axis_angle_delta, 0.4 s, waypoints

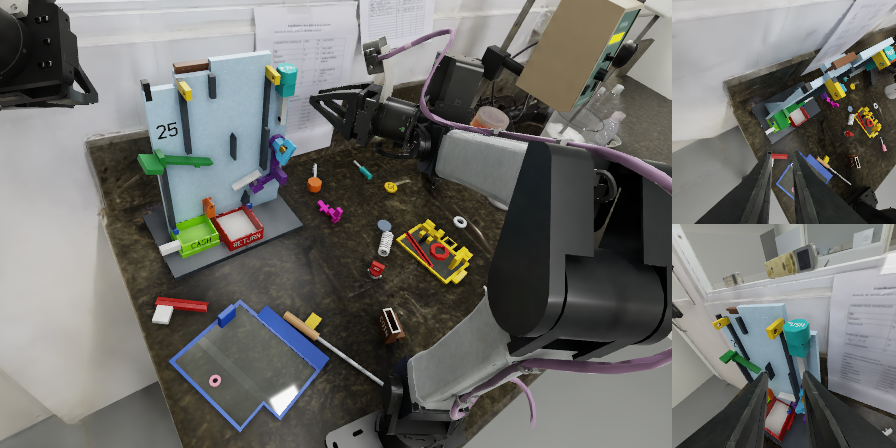R 410 -243 299, 72 68 -11, 66 -72 -21, 28. L 384 57 341, 46 -43 -78, -32 -90 30, 17. Camera -34 6 597, 54 -41 -74, -41 -89 20

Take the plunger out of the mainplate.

right position: 1.9 -0.1 0.8; rotation: -0.58 -0.08 0.81 13.2; gripper: 3.3
left gripper: 1.6
